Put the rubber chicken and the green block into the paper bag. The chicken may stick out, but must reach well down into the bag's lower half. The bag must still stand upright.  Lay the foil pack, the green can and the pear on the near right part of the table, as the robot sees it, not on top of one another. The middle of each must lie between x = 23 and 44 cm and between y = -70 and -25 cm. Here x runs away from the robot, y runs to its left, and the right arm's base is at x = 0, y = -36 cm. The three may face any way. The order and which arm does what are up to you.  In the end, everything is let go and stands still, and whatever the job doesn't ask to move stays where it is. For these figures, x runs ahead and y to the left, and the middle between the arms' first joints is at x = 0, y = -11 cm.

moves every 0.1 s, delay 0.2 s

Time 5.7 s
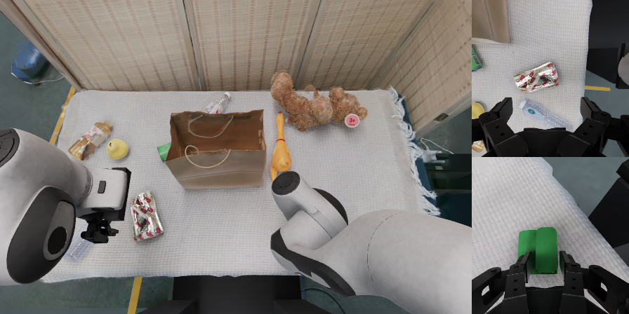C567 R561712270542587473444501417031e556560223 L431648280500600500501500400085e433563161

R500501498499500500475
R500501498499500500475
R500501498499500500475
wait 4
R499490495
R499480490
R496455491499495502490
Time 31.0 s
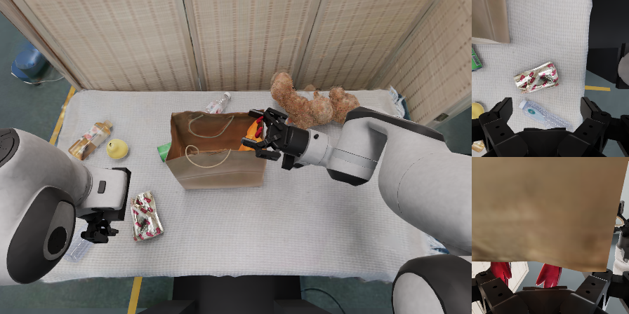C567 R503644335405481525477489403085e564567238 L431648280500600500501500400085e433563161

hold
hold
hold
R505491499 L498507503500506500500
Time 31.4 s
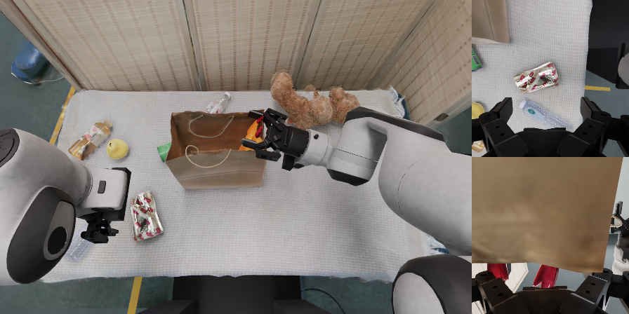C567 R503644334405482524477488403085e564567238 L431648280500600500501500400085e433563161

R509482498 L496514507500513500500
R527468493500500496500 L491530515499527501500
R543456487500499492500 L486545522499539501500
R563460480500498482500 L483557528498547502500
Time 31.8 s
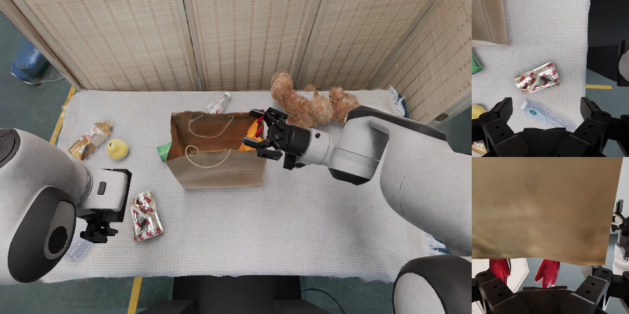C567 R505643335405482524478487403085e564566237 L431649280500600500494500400085e433563163

R576469474500497475500 L482564531497552502500
R581485471499497469500 L482566532497554503500
R581498471498498466500 L482566533497555503500
R578509471498497465500 L483566532497554503500
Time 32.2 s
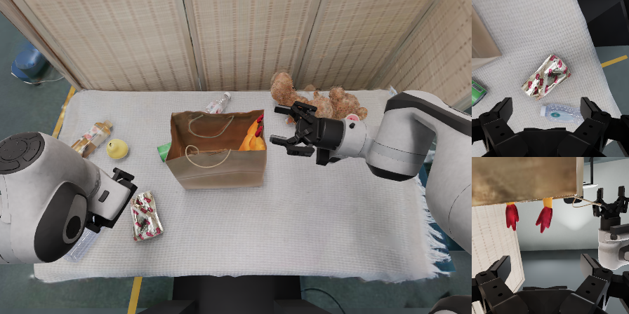C567 R523635330402499520480491402085e565561226 L426663286499600500452499412085e429559174

R575515471499497465500 L483567532497552503500
R574518472499496466500 L483570530498541503500
R574519472499496466500 L483574530498531503500
R574519472499495466500 L486565525498519502500
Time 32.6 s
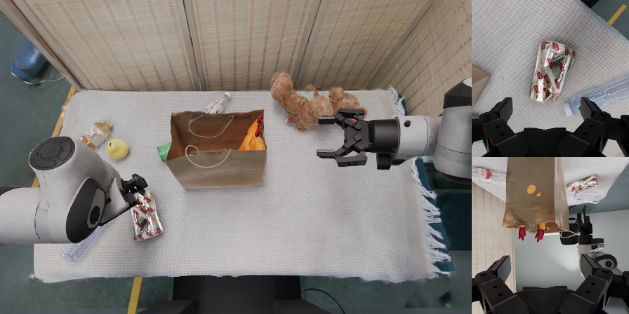C567 R549638321407534516482495402085e566558215 L422682293497600499415497448085e428556194

R574519472499495466500 L490556521498511502500
R574519472499495466500 L495536517499505501500
R574519472499495466500 L498520514500503500500
R574519472500495466500 L499508512
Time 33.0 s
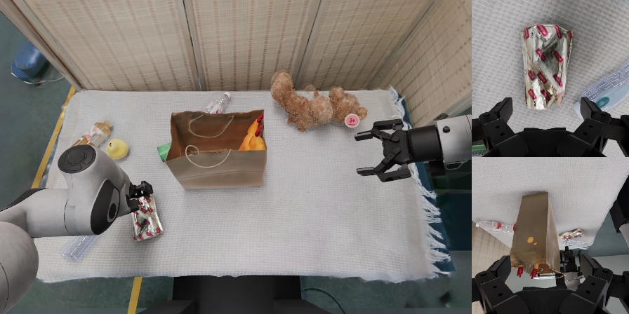C567 R574645312425565509486498401085e567557211 L418700297495600498406495466085e430557214

R574518471500495467500 L499502510
R574519470500494467500 L500500509
R573520469500494467500 L500501507
R570522468500493467500 L500502506
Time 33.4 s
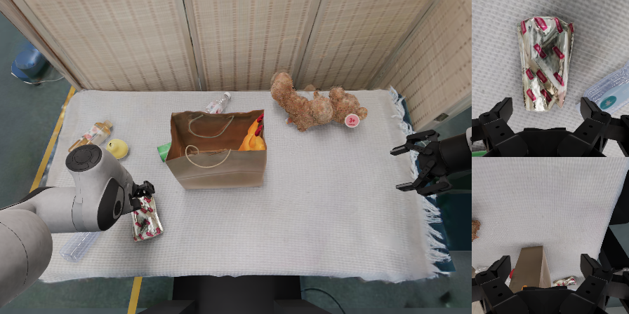C567 R600651304453588504491499400085e566556207 L418703299495600497406494467085e431558219

R568522467500493468500 L500503504
R552518472500494475500 L500503502
R537515476501496481500
R516509484501497489500
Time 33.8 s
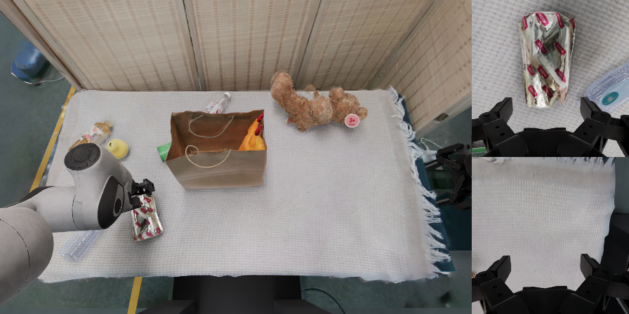C567 R625657296487599499496499400085e566556205 L418703301495600498405495468085e431559220

R502505490502498494500
R494502494502499498500
R491500495
R491500495
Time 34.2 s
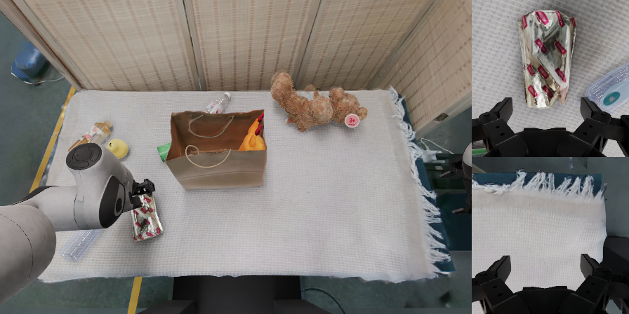C567 R634660292499600498499498400085e565556204 L418703301495600498405495468085e431559221

R491501495
R491501496
R493501497
R495500499
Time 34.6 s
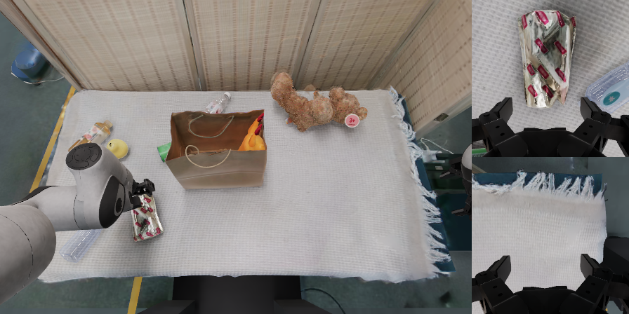C567 R633660291500600499499499400085e565556203 L418703301495600498405495468085e431559221

R497500501
R499500502
R500501503
R501501502
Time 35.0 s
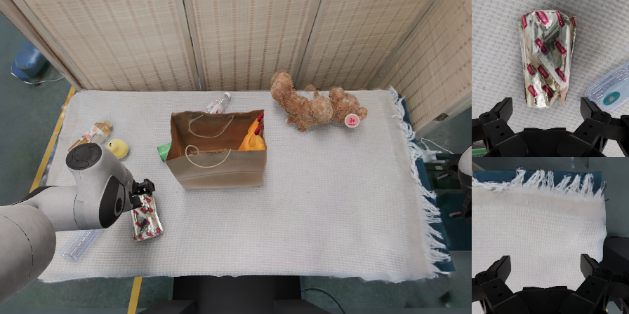C567 R632660290500600500499500400085e564556201 L418703301495600498405495468085e431559221

R501501502
R501501502
R501501502
R501501502
R501501502
R501501502
R501501502 L500509499
R501500502 L499519499
R501500502 L498536499
R501499502 L498551499
R501499501 L498555499
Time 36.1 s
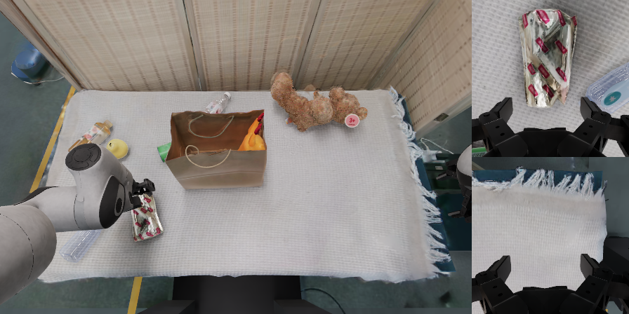C567 R631661290500600500499500400085e564556201 L418704301496600499406496467085e431560223

L498553499
L498542501
L497530503
L498519506
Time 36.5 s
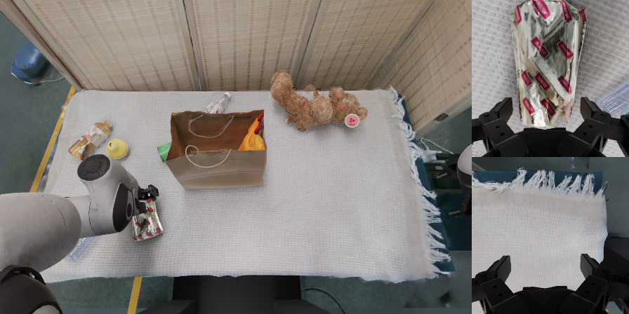C567 R632660291500600500499500400085e564556201 L418717300496600499406496467085e433564233

L498511506
L499507506
L500506505
L500506504
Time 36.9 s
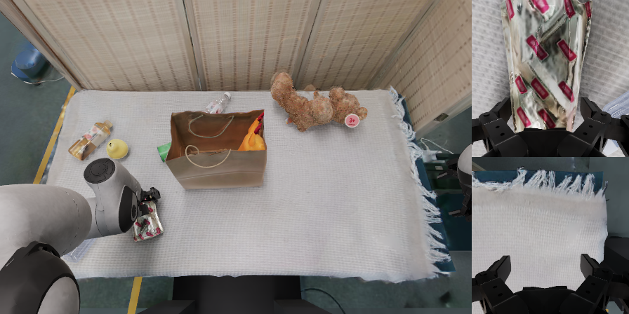C567 R632660291500600500499500400085e564556201 L417721300495600498406495467085e434566238

L500507503
L500507503
L499506502
L499504502
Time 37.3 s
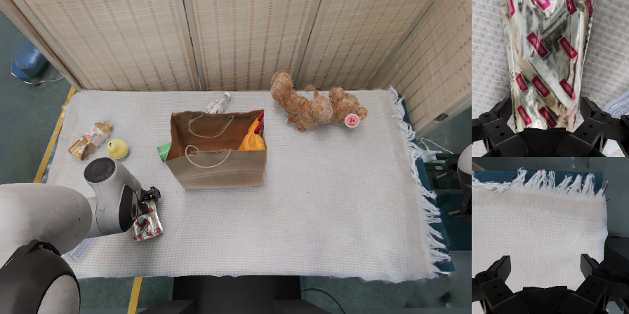C567 R632660291500600500499500400085e564556201 L417722300495600498406495468085e433567238

L500501501
hold
hold
L500498499
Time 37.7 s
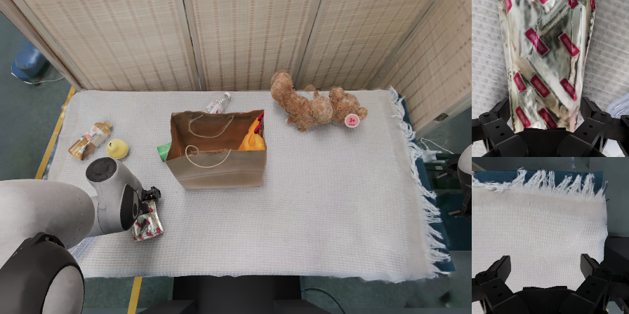C567 R632660291500600500499500400085e564556201 L417723301495600498405495468085e433568240

L500498499
L500498499
L500498499
L500498499
L500498499
L500498499
L500498499500500500461
L500498499500500500461
L500498499500500500465
L500501497500500501474
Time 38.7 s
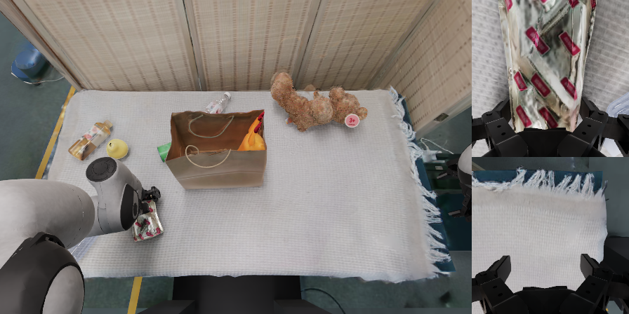C567 R632660291500600500499500400085e564556201 L417723301495600498405495468077e433568240

L500503496499500501474
L500502497499500501474
L500502499
hold
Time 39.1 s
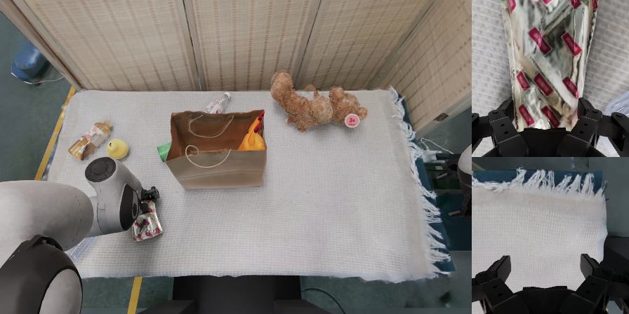C567 R632660291500600500499500400085e564556201 L417722301495600498405495468072e433567239

hold
hold
L503491499
L505480498
